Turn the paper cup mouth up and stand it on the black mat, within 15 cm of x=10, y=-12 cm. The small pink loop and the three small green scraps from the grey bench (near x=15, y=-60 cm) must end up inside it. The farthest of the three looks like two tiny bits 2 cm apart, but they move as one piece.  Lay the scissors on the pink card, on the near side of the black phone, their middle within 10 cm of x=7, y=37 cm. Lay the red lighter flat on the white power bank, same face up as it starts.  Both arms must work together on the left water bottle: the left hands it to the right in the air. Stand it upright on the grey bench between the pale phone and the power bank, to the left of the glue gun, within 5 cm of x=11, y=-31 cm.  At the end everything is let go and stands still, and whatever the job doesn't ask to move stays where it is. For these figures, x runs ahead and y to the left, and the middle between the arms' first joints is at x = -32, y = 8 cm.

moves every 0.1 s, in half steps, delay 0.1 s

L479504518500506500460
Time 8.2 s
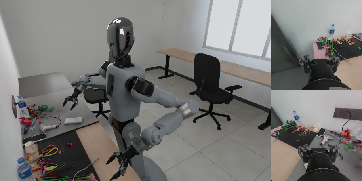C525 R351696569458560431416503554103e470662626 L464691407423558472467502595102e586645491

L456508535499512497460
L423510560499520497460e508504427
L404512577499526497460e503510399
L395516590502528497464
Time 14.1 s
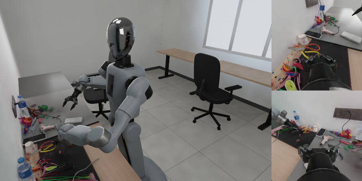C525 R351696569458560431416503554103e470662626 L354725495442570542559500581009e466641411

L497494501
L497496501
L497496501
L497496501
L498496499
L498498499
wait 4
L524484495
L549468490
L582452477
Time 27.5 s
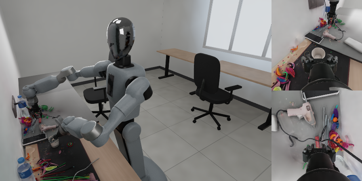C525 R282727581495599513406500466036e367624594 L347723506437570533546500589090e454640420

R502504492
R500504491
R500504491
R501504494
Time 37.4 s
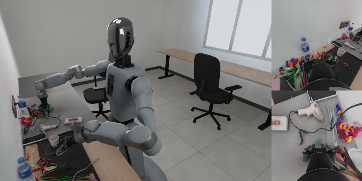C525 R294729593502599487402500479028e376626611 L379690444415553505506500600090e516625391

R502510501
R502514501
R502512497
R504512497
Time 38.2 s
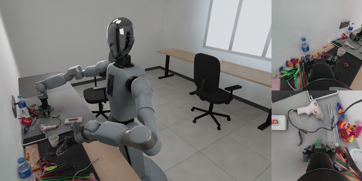C525 R294732593502599486402499479028e376627610 L379690444415553505506500600090e516625391

hold
hold
hold
R502504501500500500472
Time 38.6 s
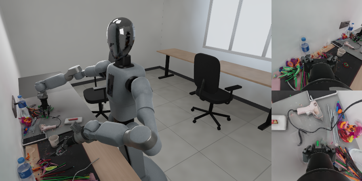C525 R294731593502599486402499479028e375627610 L379690444415553505506500600090e516625391

R500504500500500500473
R500502500500500500483
hold
R499460506
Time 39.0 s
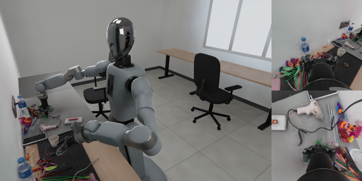C525 R294732593502599486402499479004e375627610 L379690444415553505506500600090e516625391

R499420511
R492434514
R494474510
R500496504
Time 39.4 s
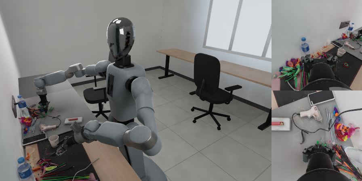C525 R294722593502599486402499479004e376623614 L379690444415553505506500600090e516625391

R500496509
R500498509
R500498509
R500498509
R499498506
hold
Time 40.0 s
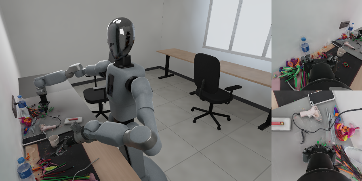C525 R294722594502599486402499479004e377623614 L379690444415553505506500600090e516625391

hold
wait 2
R508472490
R514446478
R531426440499494502497
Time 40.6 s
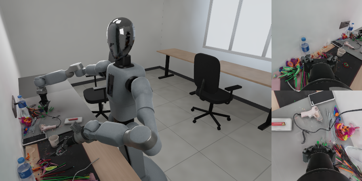C525 R295717593503599487402500480004e378621617 L379690444415553505506500600090e516625391

R549426411497488501497
R567452384497482501497
R574478374499480502497
R580494368500478500497
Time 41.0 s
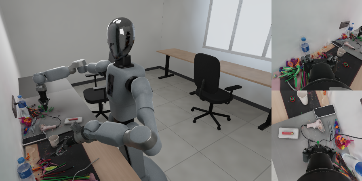C525 R307707573503599487404499472004e382617622 L379690444415553505506500600090e516625391

R581500374500478500497
R581502374498480499497
R584502366498478499497
R584502366498478499497
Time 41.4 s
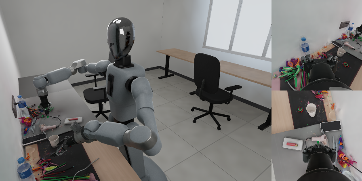C525 R320706554504599487407499463004e381618621 L379690444415553505506500600090e516625391

R585500364498478499497
R584498366501478498497
R585498367499478497497
R584496366498478499497
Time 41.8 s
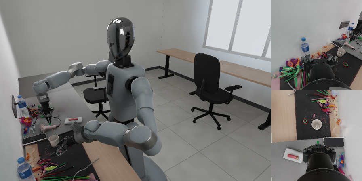C525 R335706529506599488413500451004e376622613 L379690444415553505506500600090e516625391

R583498370500478500497
R567536400498482499497
R547576432498488499497
R526594473e494522469
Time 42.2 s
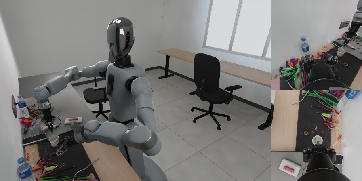C525 R348712507507599488419499441004e370627600 L379690444415553505506500600090e516625391

R516584488e496516479
R505568498501498498516
R507562495501498498516
R510538494501498498512
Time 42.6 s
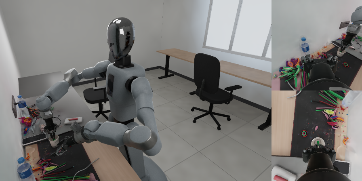C525 R349725506507599489420499440010e370631597 L379690444415553505506500600090e516625391

R508516493
R505502491
R505502491
R505502491
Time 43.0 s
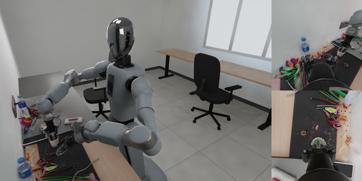C525 R349728506508599489420500440018e370632596 L379690444415553505506500600090e516625391

R505502491
R506502494
R504502497
hold
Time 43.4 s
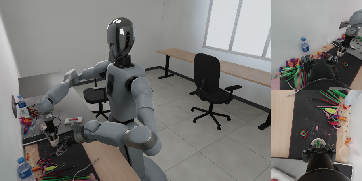C525 R350728505508599489420500440018e370632596 L379690444415553505506500600090e516625391

hold
R503472499
R501442498
R479416521499508502505
R460406544498518503505
R433438580498530503500
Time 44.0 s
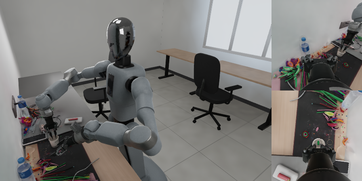C525 R349717507508599489418500442020e370628599 L379690444415553505506500600090e516625391

R417472600498536503500
R408492621501542503500
R408492621501542503500
R408492621501542503500
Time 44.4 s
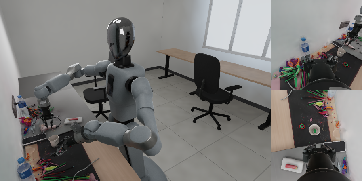C525 R334712525503599487407498463022e375623611 L379690444415553505506500600090e516625391

R410492621501542503500
R410490621501542503500
R410490621501542503500
R408490621500542504500
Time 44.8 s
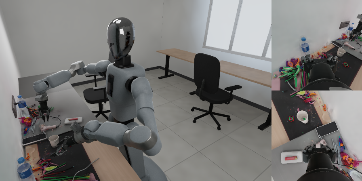C525 R317710547498599487401497490022e380619619 L379690444415553505506500600090e516625391

R409490623500542504500
R411490624501542503500
R411490624501542503500
R412500618500540504500
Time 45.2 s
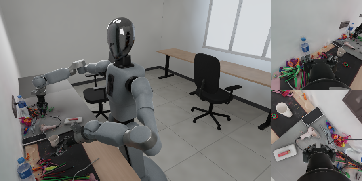C525 R300710570492599488402495518022e381618621 L379690444415553505506500600090e516625391

R414512610498538503500
R431552587499528502500
R444582572499522502500
R471586544498512499500
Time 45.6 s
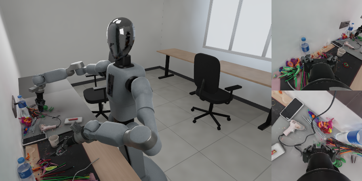C525 R283719591487599490409492540022e378622615 L379690444415553505506500600090e516625391

R487568527
R493534512
R498510503e499514490
hold
